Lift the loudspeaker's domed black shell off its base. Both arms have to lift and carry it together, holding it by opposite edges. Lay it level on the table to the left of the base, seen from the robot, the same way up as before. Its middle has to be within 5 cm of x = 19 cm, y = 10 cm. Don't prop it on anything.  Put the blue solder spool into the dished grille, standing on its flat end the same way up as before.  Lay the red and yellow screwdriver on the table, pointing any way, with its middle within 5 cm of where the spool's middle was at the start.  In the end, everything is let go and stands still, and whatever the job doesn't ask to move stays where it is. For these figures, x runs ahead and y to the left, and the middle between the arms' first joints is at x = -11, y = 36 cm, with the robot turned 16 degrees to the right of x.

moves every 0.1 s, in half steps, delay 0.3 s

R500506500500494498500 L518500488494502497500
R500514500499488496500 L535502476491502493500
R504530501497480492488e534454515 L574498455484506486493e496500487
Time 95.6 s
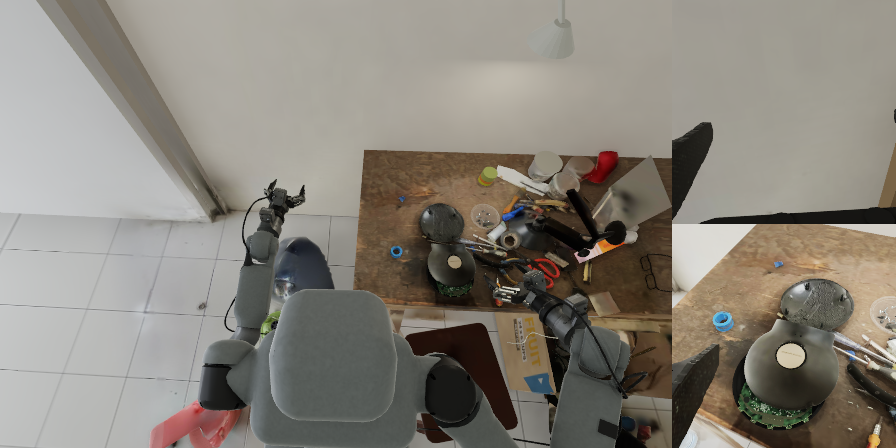C564 R611737329470557576593501536101e603710188 L456773426521526594598500478101e430772265

R504540501497472490488e543450524 L601502437474510480493e498500488
R504548497495468489483 L614494428472512482489
R506546499497470490489 L614492428472510480493
R508546499497470490485 L616492429475510479490e394472537
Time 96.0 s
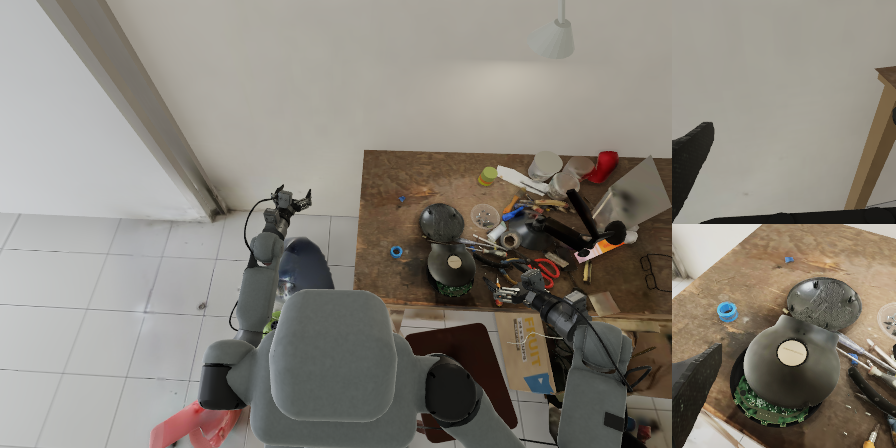C564 R610742329462559571587496550092e608706191 L468775418527536589596488476096e429771264

R506546499497468490490 L613502424472512486493e398468551
R508546499498468488485 L621498423472514484491
R508546499496468487490 L619494427474514482494
R506546499495468489485 L612496430474512482491e507496535
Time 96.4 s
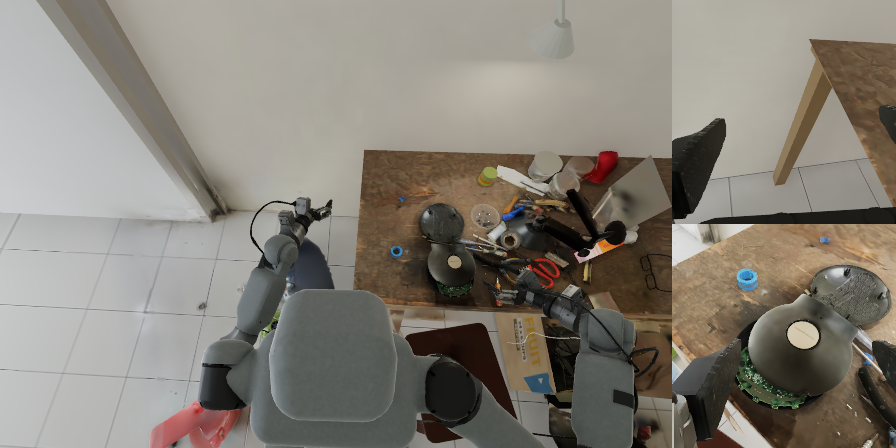C564 R611751329451563560572490569074e617701199 L489776403537549578592468476085e422769267

R506544501497470490490 L614496428474510480493e522500531
R508546499498470488485e535466555 L614494430474510480490
R506546501498468488490e534464561 L615496426472512480493
R506546499496468487485 L612496430472510480491e550508517
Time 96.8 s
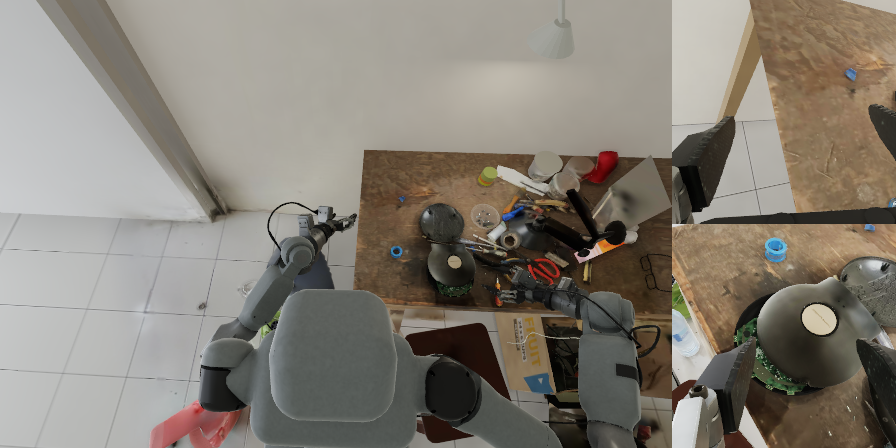C564 R611759329444569546552486584058e625697210 L512776389550558564585451478075e421768274

R506546497496468487490 L610500430470508480494e540502521
R506544499497468490486 L610500430472510480491
R506546499497468490490 L610500430472510480493
R508546497496470487486 L608502429470510480491e540500517
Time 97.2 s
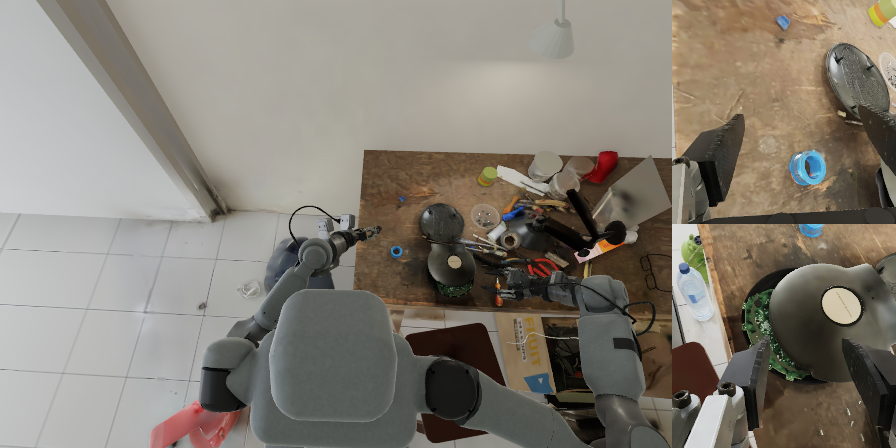C564 R611768329441575532529483594042e631692222 L534776374563562548575435485065e431770277

R506544497496468487490 L608506427470510480494e527496524
R504532499497476492490 L577506450479506487494
R504524499499484494494 L557504463485506492500
R504514497499494496500 L529502482492502497500e495494522
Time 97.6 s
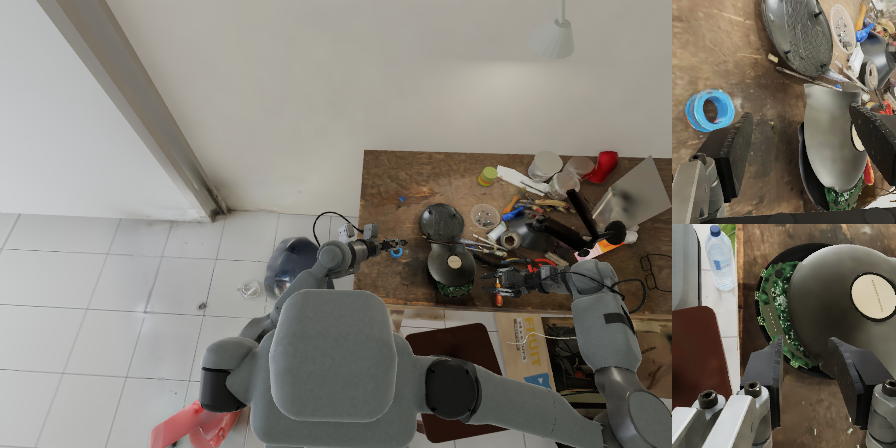C564 R612777329442580517505483598026e635690233 L556776360575559530563423495055e439770279

R502504500 L509502493e483494522
hold
hold
hold
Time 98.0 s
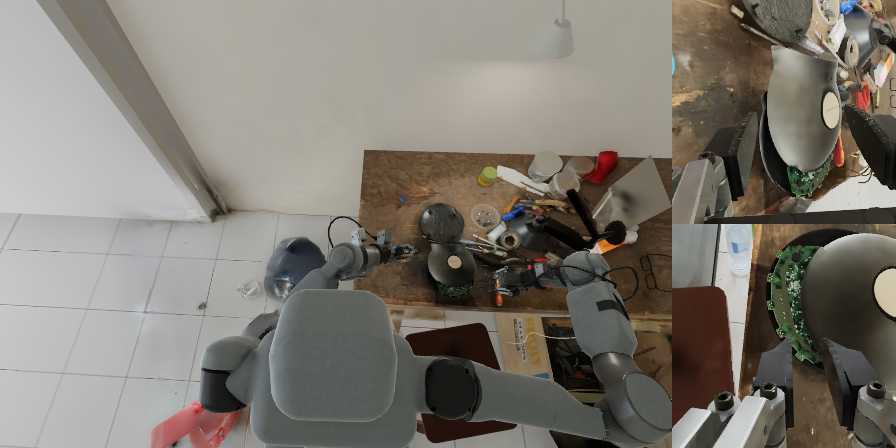C564 R613780328443581512498484599021e636689239 L563777355577559525561421499052e441770282

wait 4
R496508501 L502500500
R492518503 L502502500
R484536500 L504506501e468486532
R478546499 L504508503e458482543
R474548499 L501514504
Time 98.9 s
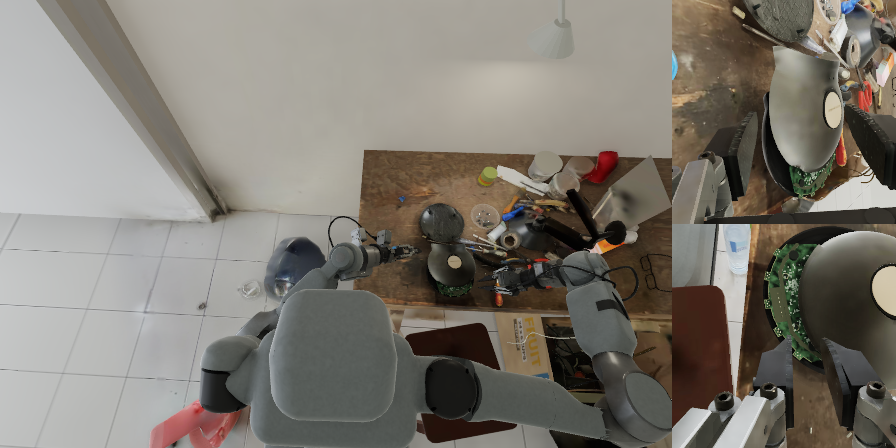C564 R612781329444582513498483599021e636688240 L564777355577558525560420499052e439769284

R475544503 L504512501
R481528510 L504512501e474484531
R486514514 L504510503e467478538
R489506521 L501512504
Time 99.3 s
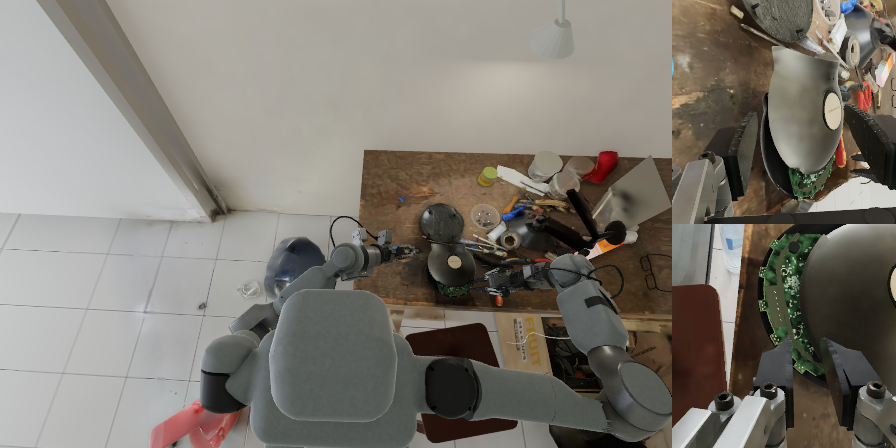C564 R608790331444582513498483599021e637688244 L565778355577558525560420499052e435766289

R489504523 L504512501
R489502523 L504512503e485488518
R489502525 L503512504e483486524
R489504521 L501512504
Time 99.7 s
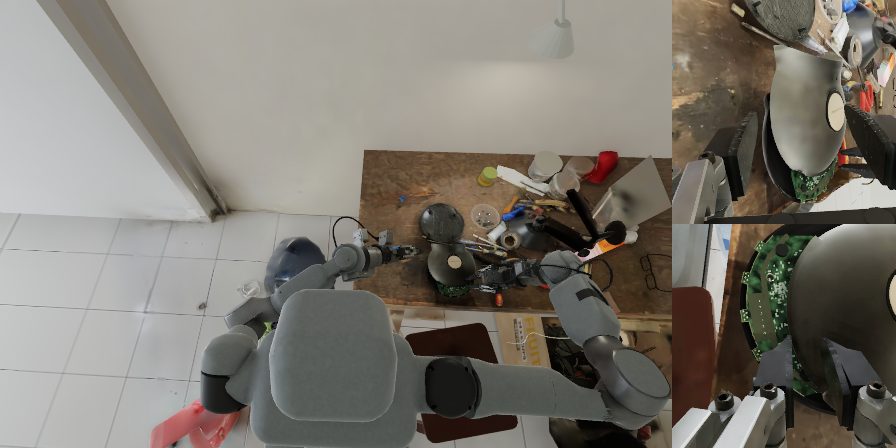C564 R605791334444582512498484599020e637687249 L566779355577558525560420499052e431764294

R491504519 L504512501
R500494500 L504510501500500498500
R506486485 L506510503e487488519
R522482501 L504514501e487484522
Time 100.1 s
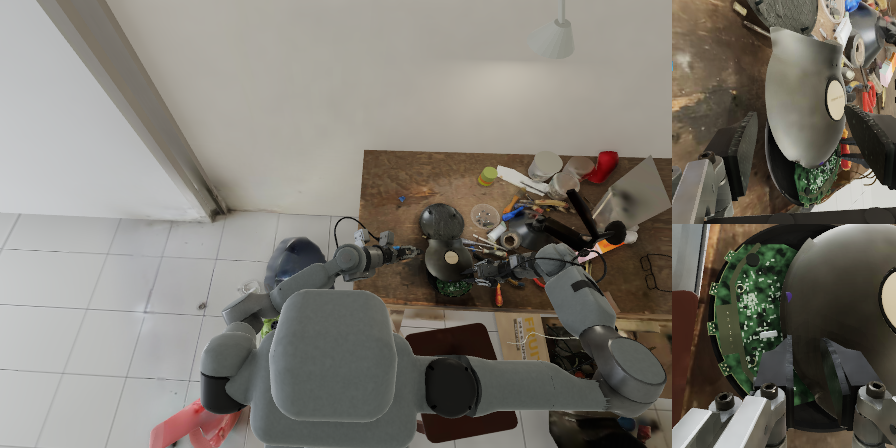C564 R603791339443581512498483599020e637686253 L566781355577558525560420499052e429762297

R535484525502498500500 L502514502
R553492555 L504510501
R565502571 L504510503
R573510576500500498500 L504510503e496490518
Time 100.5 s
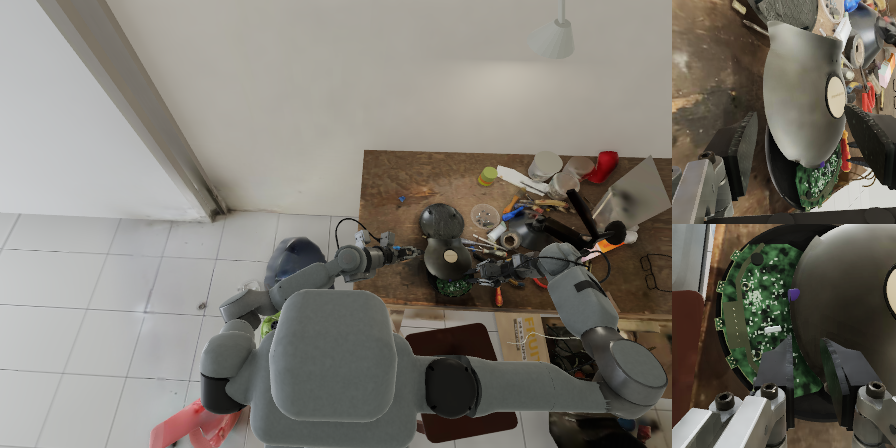C564 R607789340443581512497484599020e637686256 L568782356578557525559420499052e428760299

R577514573 L506510503e493486519
R563512555 L501510504
R550510535 L502508502
R528506514 L500504500
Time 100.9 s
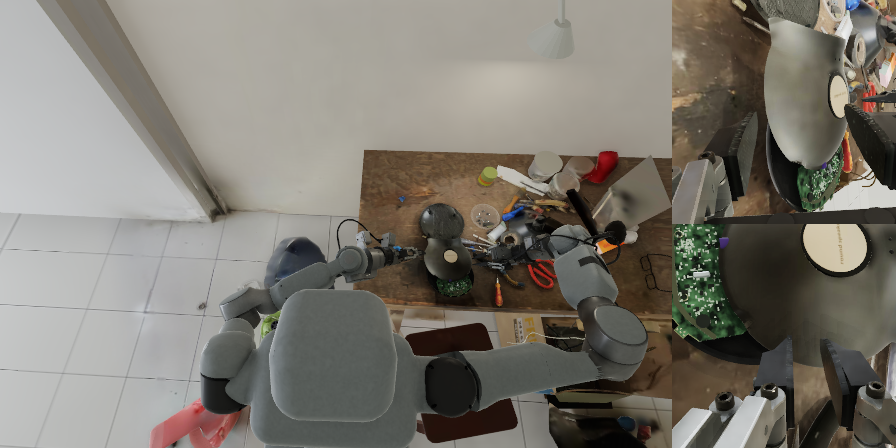C564 R618789355442581512496482598020e635686272 L568784356578557525559419499052e428760300

R511502506 Le497494508
Le497494508
hold
hold
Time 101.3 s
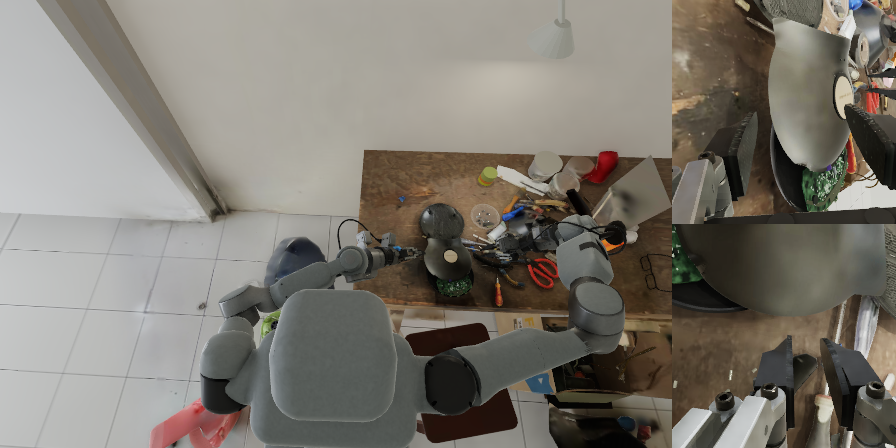C564 R624790360444582512497483599020e632687281 L569785356578557525559420499052e427759301

hold
R496506499500498500500 L508508503500498500500
R494510497 L514512504
R490520499498498500500 L528524502498498500500
R486528496 L536534501
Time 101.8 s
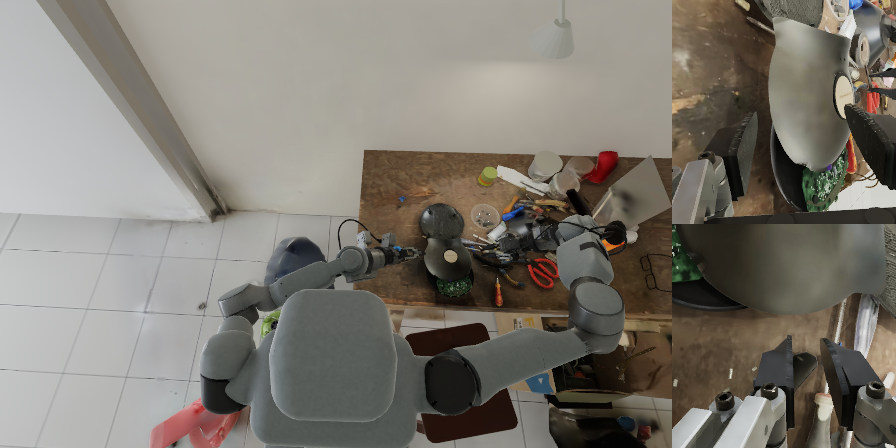C564 R624790360443582512496483598020e632688282 L569785356578557526560420499052e428758302

R484532496498498500500 L536538501498498502500e528496514
R485532494 L532534504e524492519
R482530498 L529524508
R482528498 L525522507
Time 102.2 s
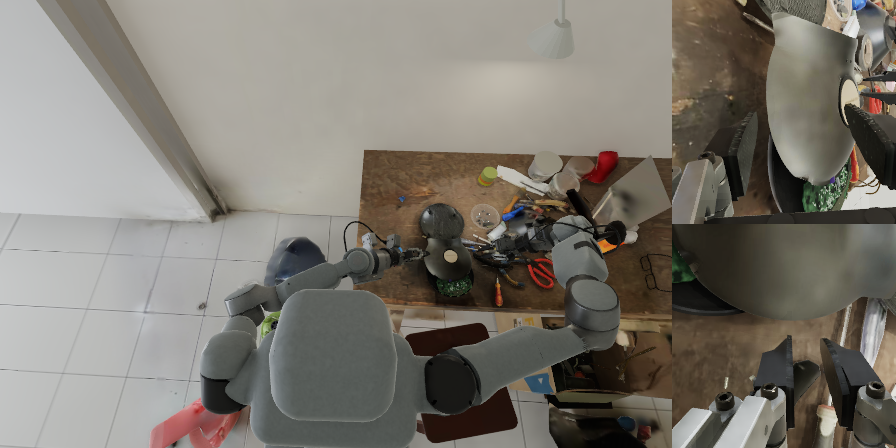C564 R621795360443582511495484599020e632689284 L575790357577557526559420501052e432759303

R484522498 L517516506
R486516496 L513512506e506488519
R486508496 L508504503500500500487e499486522
R484504496 L502504502500500500487
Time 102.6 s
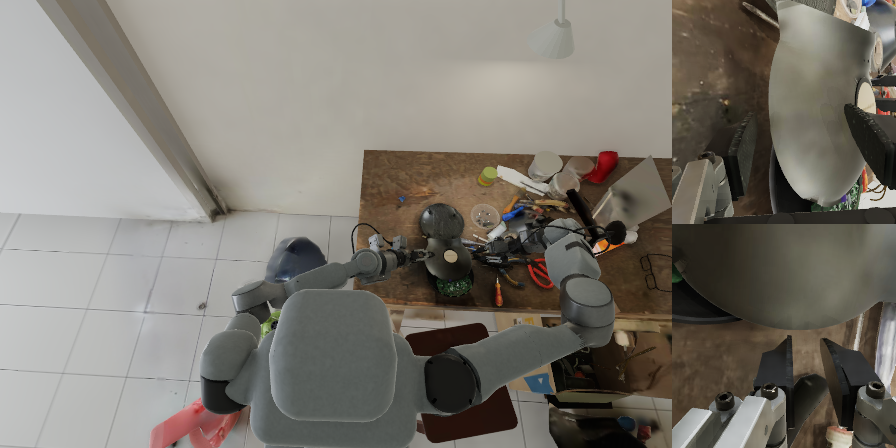C564 R618800360443582510495484599020e631690285 L579794358577558526560420501052e436758305

R488500496 L498504502500500500487
R492500497 L498504500500500500494
R494500497 L498504500500500500495e496490512
R494500497 L498504500500500502495e496490512
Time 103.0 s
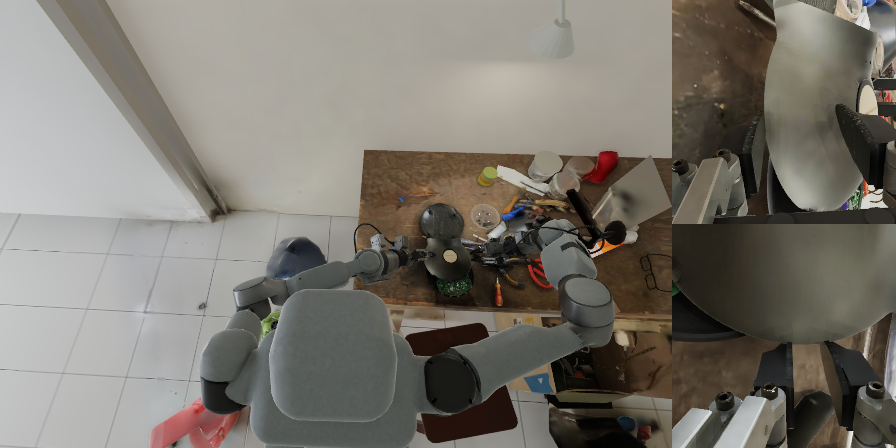C564 R616801360444582510495484599020e631690285 L581795359578557526559419501041e436756308

R494500497 L500502498500500502495
R496500499 L500504498500500502505
L503504496
L503504496
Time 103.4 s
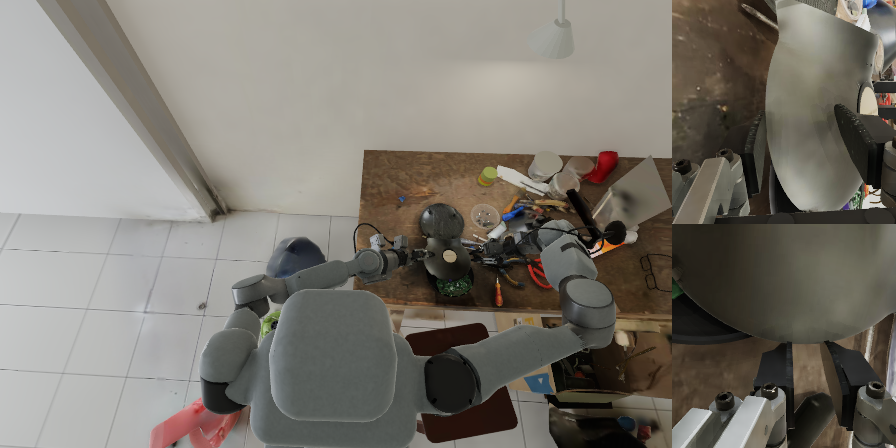C564 R616801359444582510495484599020e631690284 L580795359577557527559419501041e436755309

L501504496
R496498499 L501504496
R496498499 L501504496
L501504496
L501504496
L501504496
L501504496
R496500499 L504504497
R496500499 L504504497
R496500499 L503504496
R494500501 L503504496
R490498501 L511504495
R488498500 L513504496
R486496500 L513502496
R484496502 L509498493
R482494502 L507494491
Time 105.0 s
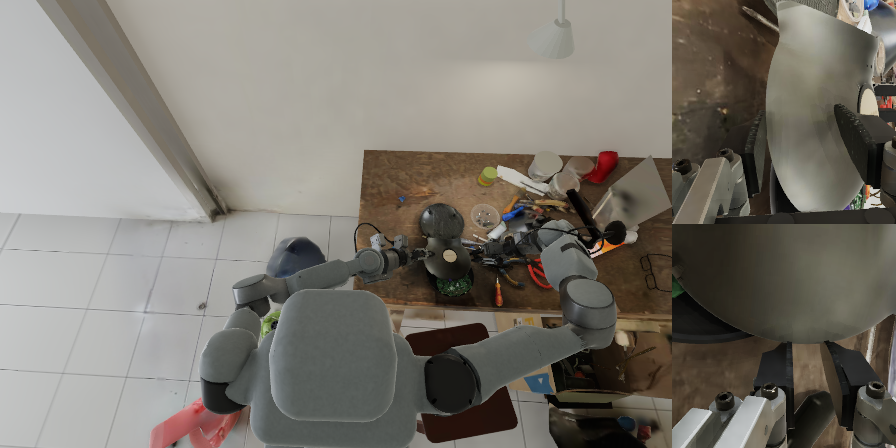C564 R616801359445583510495485599020e631690284 L581795360577558527560420502041e436755309

R481492504 L507488491
R483486504 L507484491e498486516
R483482504 L509480493e497484520
R485474506 L509474493
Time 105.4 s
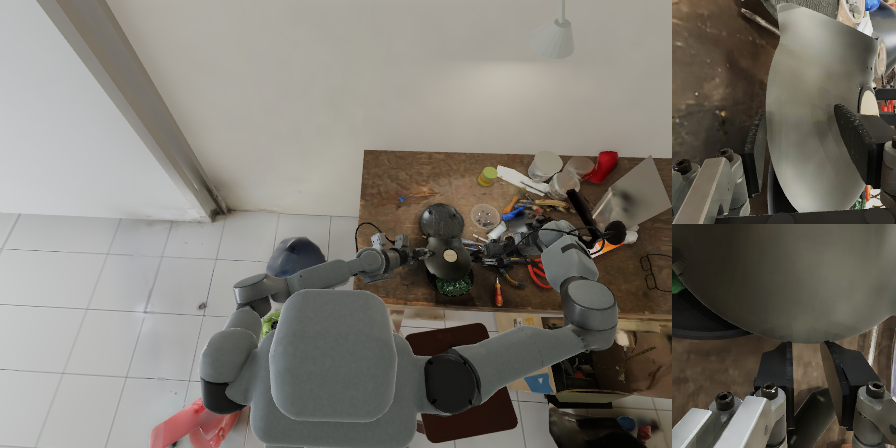C564 R616801359445583510496485599020e632689283 L581794360576559527561420502041e437754310

R483468506 L509468491
R483466508 L509466491
R483466510 L509466493
R483472508 L511472493e498484518
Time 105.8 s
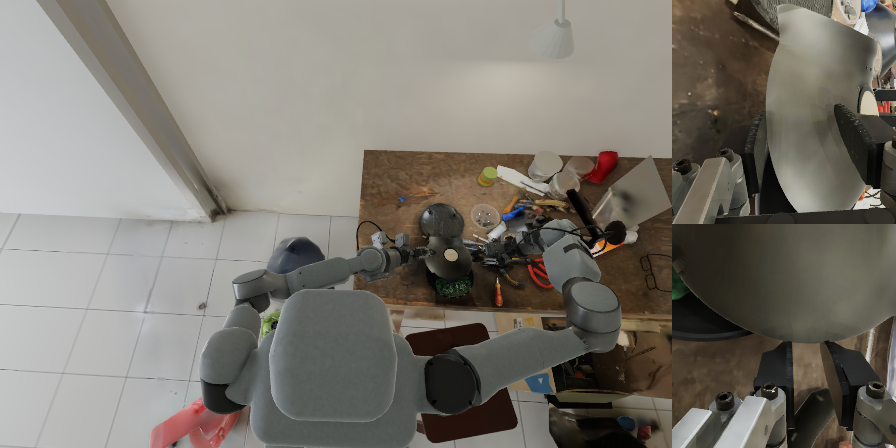C564 R616798358445583509495486599020e632688281 L581791360576559527561421502041e436752313

R483476508 L509478493e497482520
R483486506 L509486491
R483490508 L509492491
R483494506 L509494489
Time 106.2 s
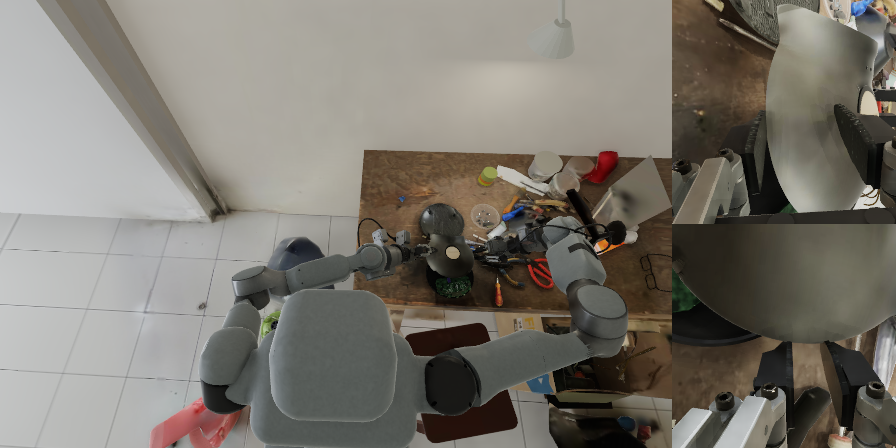C564 R616793358445583510496485599020e633687279 L581787360576559527561421502041e436750315

R483494506 L509494489
R483494506 L509494491
R483494506 L509494491
R483494506 L509494489
R483494506 L509494489
R483494506 L509494491
R483494506 L509494491
R483494506 L509494489
R483494506 L509494489
R479492505 L504494488
R473492503502500502500 L500494488501504496500
R462492497502504502500 L488492482501508496500
R453492492501506504500 L479494477500512498500
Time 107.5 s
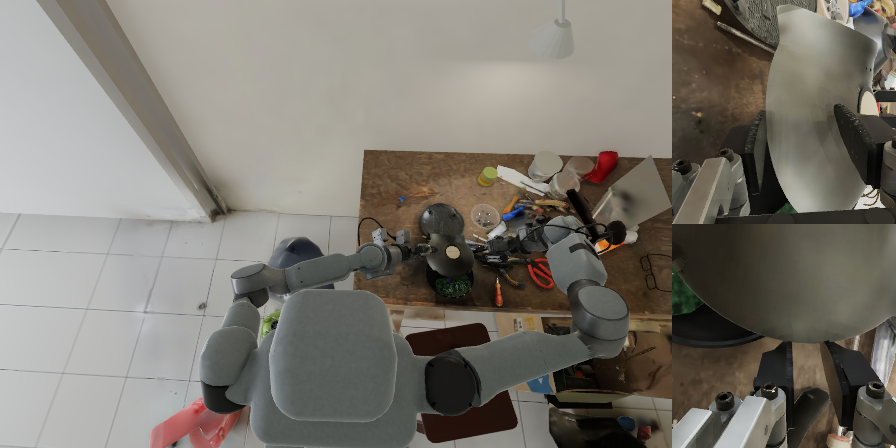C564 R616793358445583510495485599020e633686278 L580786360576559527561421502041e434749316

R438490484503510504500 L463492475500516498500e449484503
R426488480504512503500 L451490473502518498500e437480502
R413488470504514503500 L441492474504520499500
R411488470504516503500 L437494472502520498500
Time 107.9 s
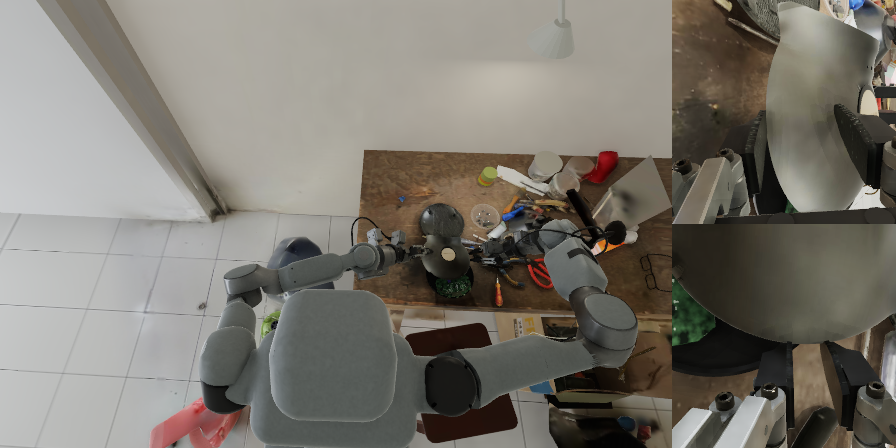C564 R610793356446583514502485599020e635686271 L575786357578558522560420498040e427748315

R406486465505516505500 L435496471502520498500
R406486465506514503500 L435494475502522498500
R406486463504514503500 L435496475502522498500
R406486465506514503500 L434496477502520498500e442474484
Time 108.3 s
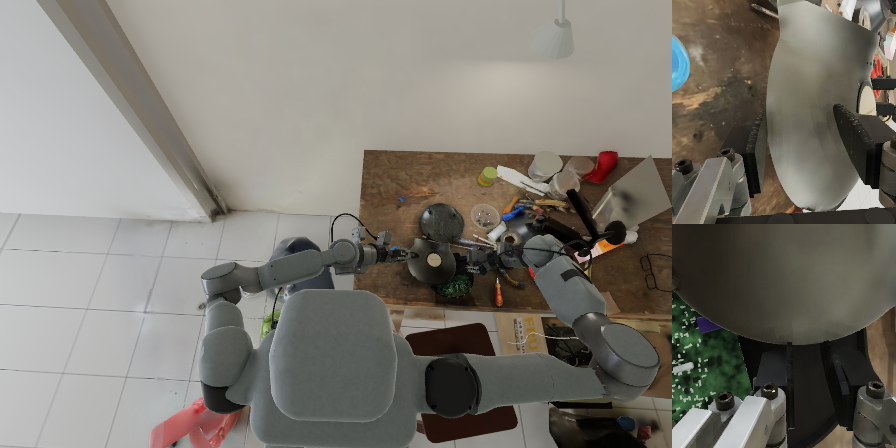C564 R596793349448583522516484597020e637686256 L561786354581557514559420488040e413743314

R406486463506516503500 L435496475502520500500
R403488459503516504500 L435498473502522500500
R404492459503514504500 L439502476502520498500
R406494461504514503500 L439508474501520496500
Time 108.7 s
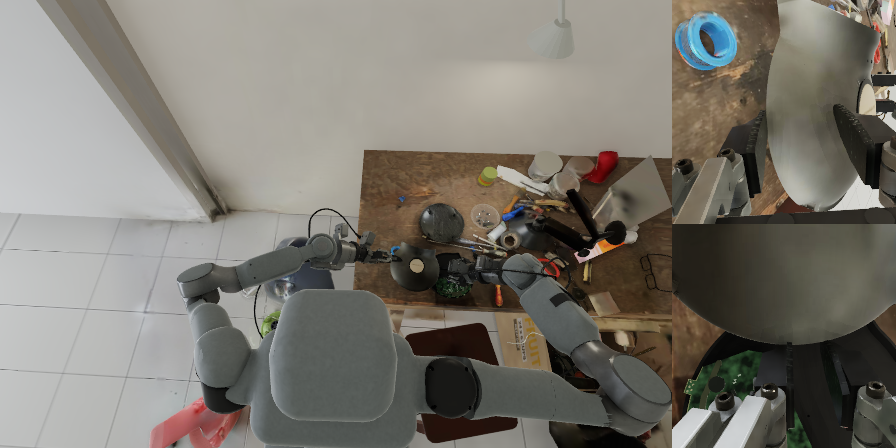C564 R581792342453583531529482594020e637687243 L546785350582557503556420479040e400737311

R416502465502512502500 L449518475499518496500e464456501
R424508468501508504500 L456528478497516494500e472456510
R441518474501504504500 L472538480497512494500
R452524480501502504500 L480548481495508495500
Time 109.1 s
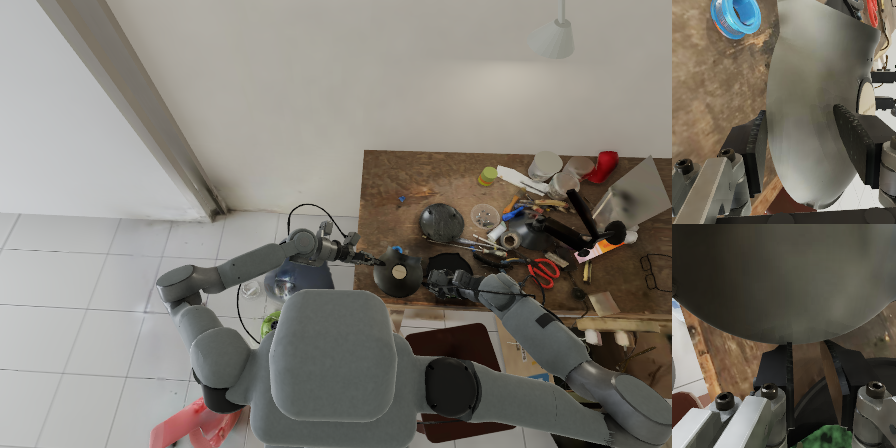C564 R568793336457582537539480590020e636688237 L535786348583555494552419472040e392732308

R465528487 L490554483495506495500e507496511
R473530492 L496556483495504493500e512492518
R482522500 L502544484496504497500
R486512502 L504530482
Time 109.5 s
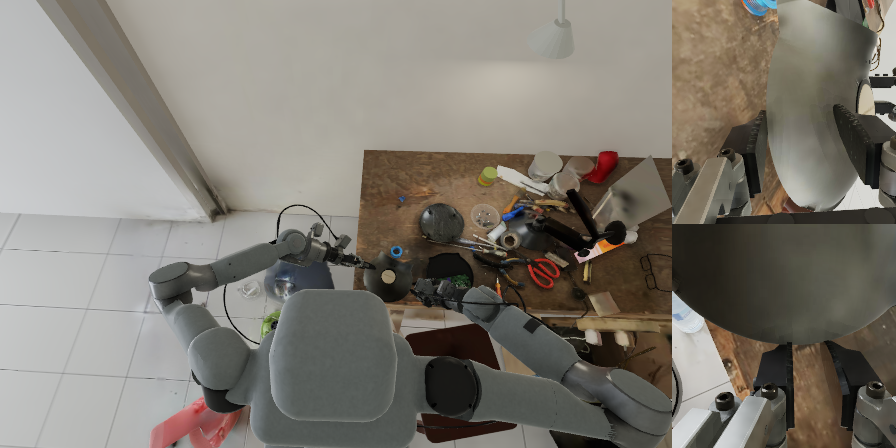C564 R560799331459582540544480587020e636687240 L528794346585551488546416470040e389728309

R489502507 L506518487
R489500505 L506516485498504498500e511482524
R489498505 L508514485e510476528
R487496504 L506510485
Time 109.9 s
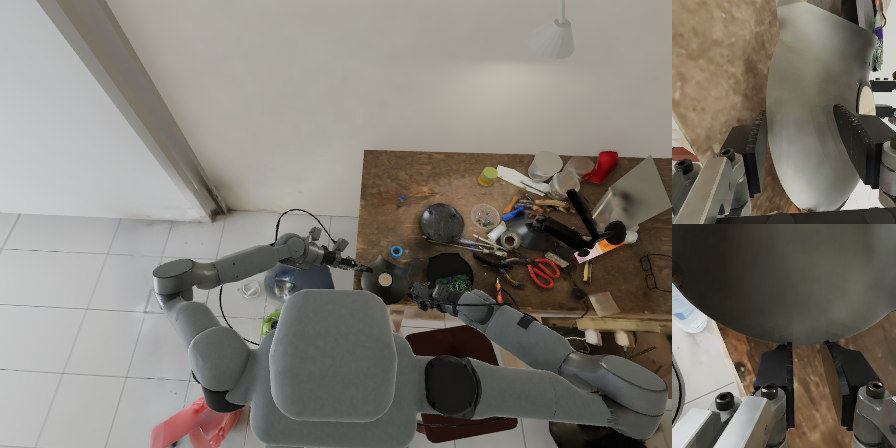C564 R559804331459582539544480588020e637687245 L527800346586549487544415471040e390726311

R489492507 L508506487
R489490507 L508504485
R489490507 L508504485
R489490507 L508502485
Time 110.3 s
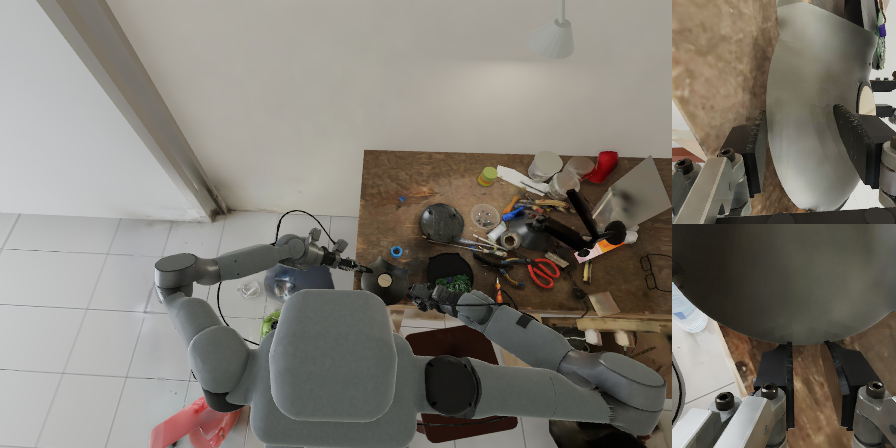C564 R559805330459582539544481588020e637687246 L527801346586549487543415471040e391724314

R489490507 L508502485
R489490507 L508502487
R489490507 L508502487
R489490507 L508502485
R491490507 L506502487498502500508
R493490505 L504502488
R497490504 L501502490498502500514
R502490502 L497502494e504476519
R508494501 L496500497e505470523
R512498500 L496498503502502502495
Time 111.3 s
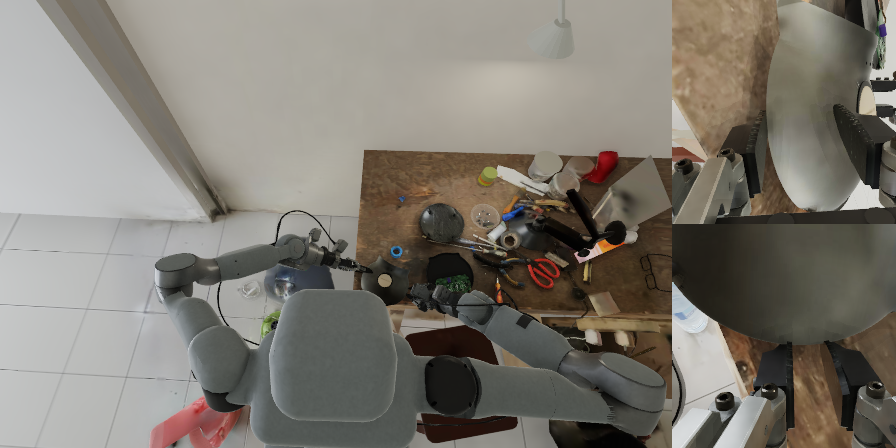C564 R558805330457582539544481588020e637687246 L527802346586549487543415471043e391723314

R512500502 L498494502
R514500500 L498492500
R521486495 L488484502500502500504e493472509
R525472491 L479472505500502500505e487460508
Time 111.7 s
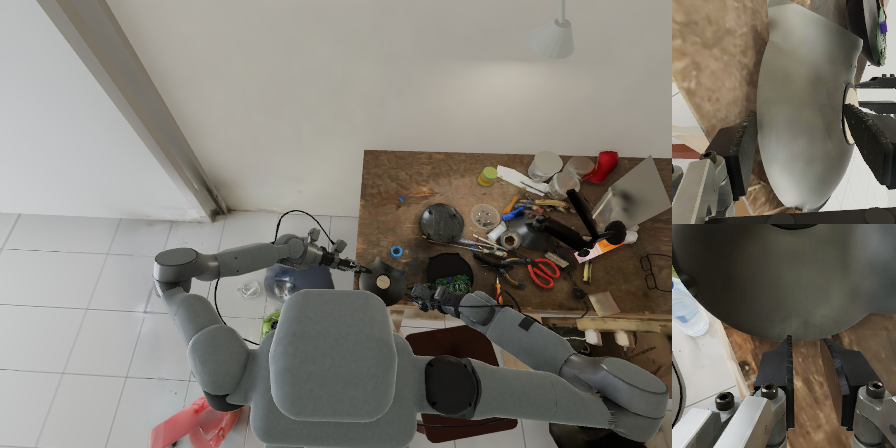C564 R559804330456581539543481588020e636687242 L526801346586549486543415471048e391718317

R523454493 L469462508
R521446491 L466458502
R519448496 L468464496
R514456498 L476470495e480462495
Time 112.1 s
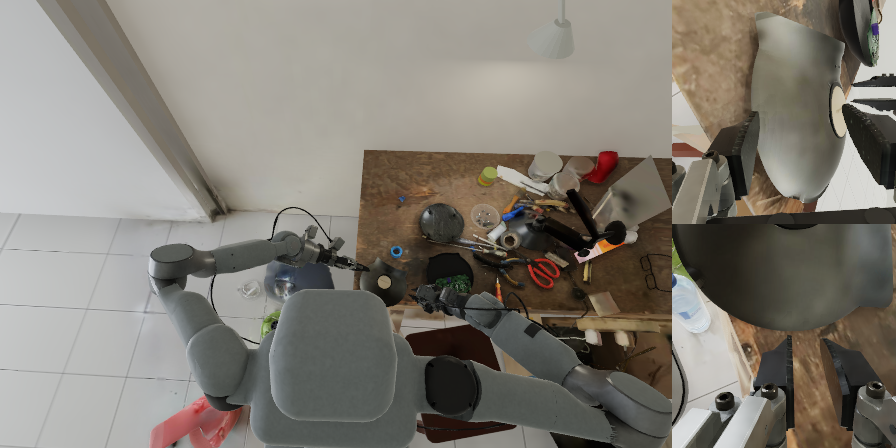C564 R562799327456581539543481588020e635687234 L522796347586549486543415470051e389714317

R512458498e482510451 L479472493e484460500
R513460496e482510451 L475474493
R510468501 L479480493
R510478501 L487486492
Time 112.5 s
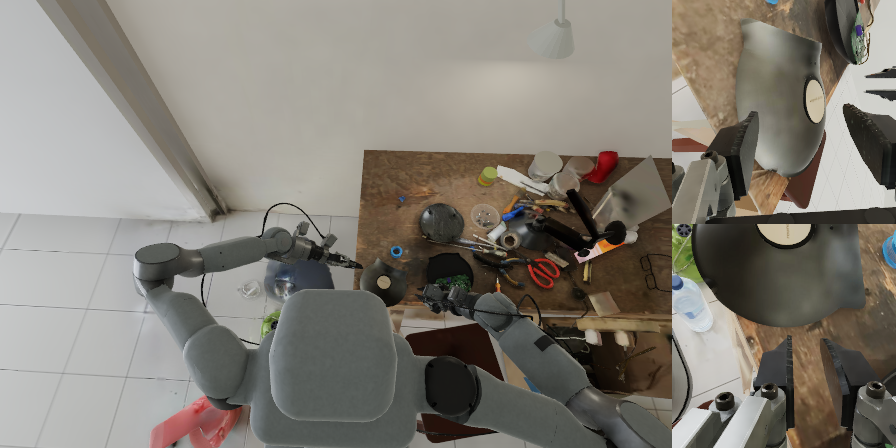C564 R565789325456581539543481588020e632688223 L517790347586548485543415470051e384708315

R508490501 L495492493e499480506
R506498501 L499498496e503484508
R506500501
R506502501 L504500497
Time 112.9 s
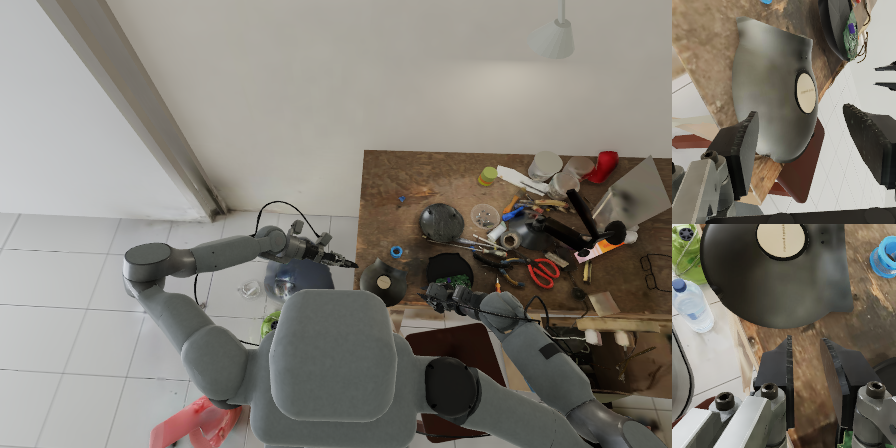C564 R566784325456581540543480588020e630689218 L513787346586548486543415471051e382704314

R506502501 L504500499
R506502501
R506502501
R506502501
R504502501
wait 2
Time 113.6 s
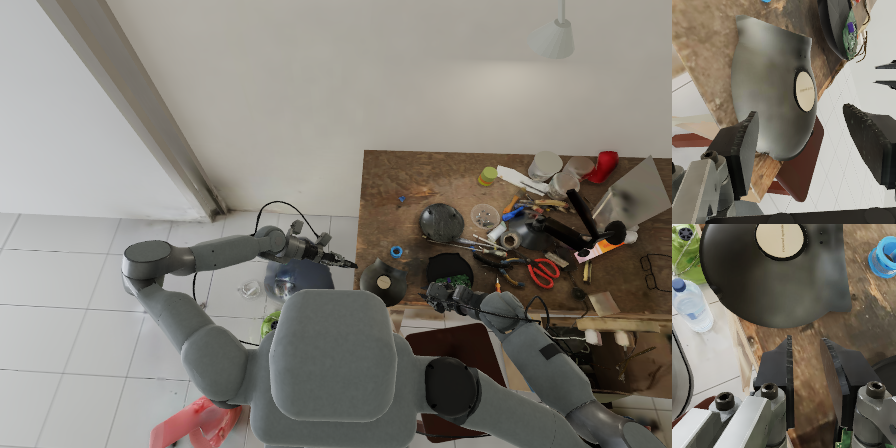C564 R566784325457581540543480588020e630689217 L513787346586549485543415470051e382702314

hold
R498502514496506497500
R495502526492512497500
R482502548488516496515
R477506566482522496515
R476504576481522493521
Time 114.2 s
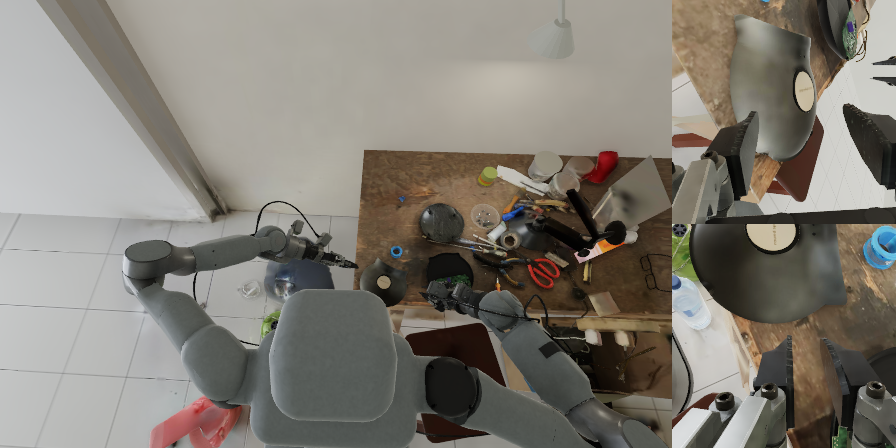C564 R566785328460583540548482586020e632689224 L513787346586549485543415470051e382702315

R480506576481524491513
R480508578481524491519
R480508576481524491513
R488506579481524491519
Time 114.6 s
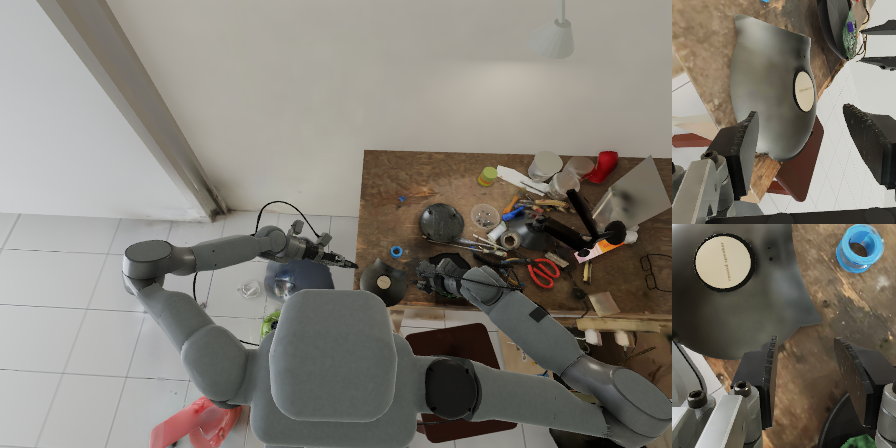C564 R562786342470589534563491578043e636685248 L513787346586549485543415470051e382702315

R498506580481526489513e450430649
R494506564487520492512
R494504546493512493506
R499506520494506497500
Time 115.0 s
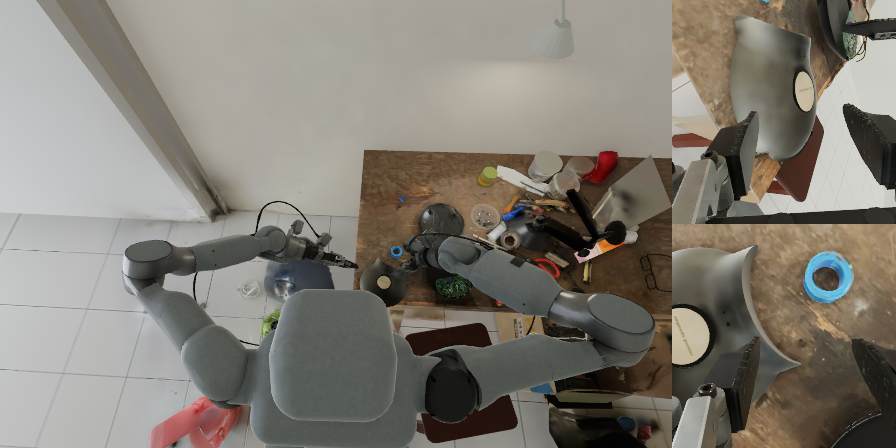C564 R557788356480595524576500565064e632674278 L513787346586549485543415470051e382702315

R499502508e488482517
Re493484507
hold
hold
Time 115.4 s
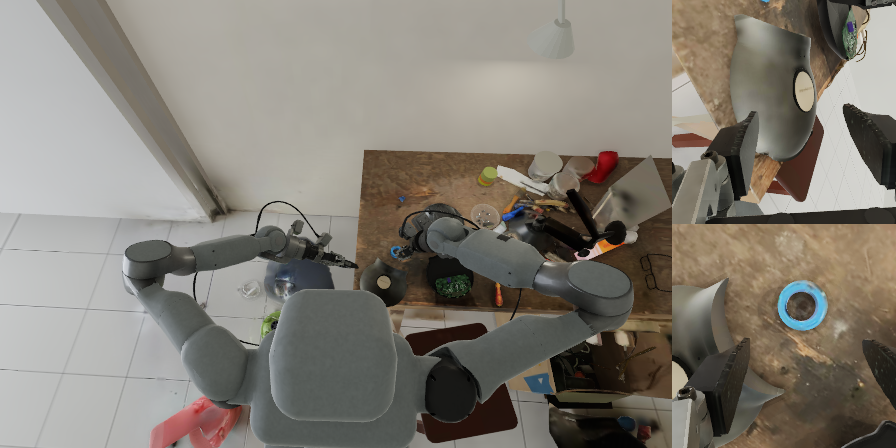C564 R557789362483596522579500561069e627670290 L513787346586549485543415470051e382702315

hold
hold
hold
hold
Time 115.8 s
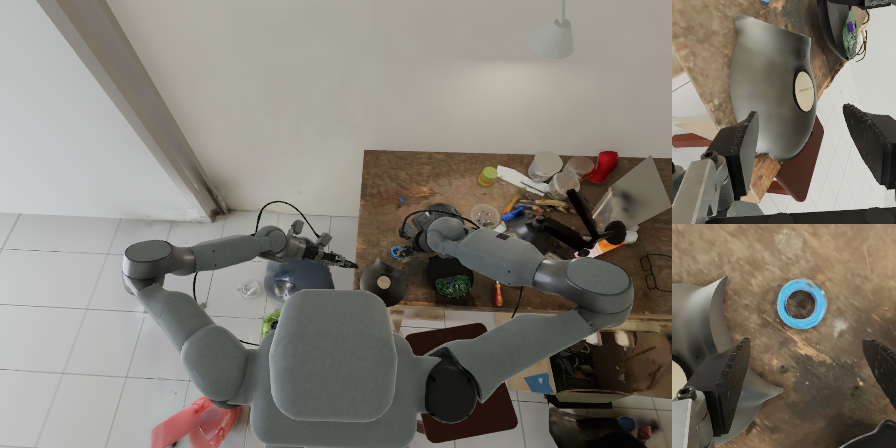C564 R556789362484596521579500561069e626669291 L513787346586549485543415470051e382702315

R497512506
R492522511
R486544516e467486552
R483560524502498500500e455486569
R494564515
R499560508
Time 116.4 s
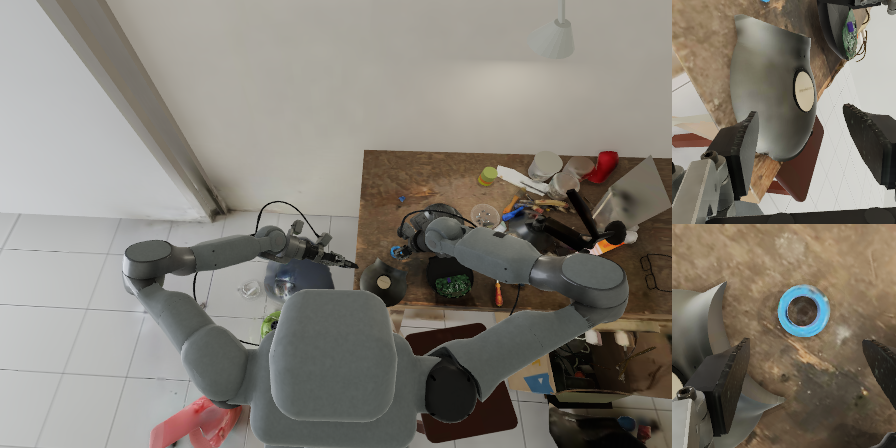C564 R554793365482596522579501561069e624669296 L513787346586549485543415470051e382702315

R497540506
R497526506e474492531
R499512506500500500485e475480525
R504504501498500498485
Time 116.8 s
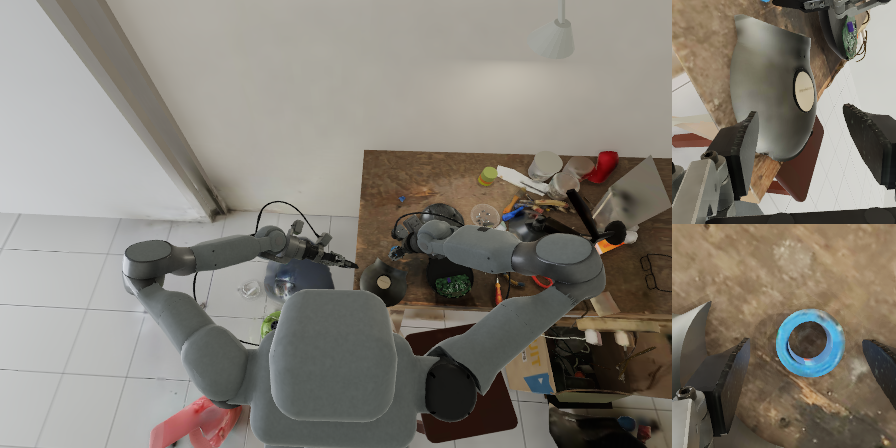C564 R552804367483596522579500562069e617668305 L513787346586549485543415470051e382702315

R506502501500500500474
R502502500500500500482
R504502501500500500482e487486510
R502502500500500500491e482482512
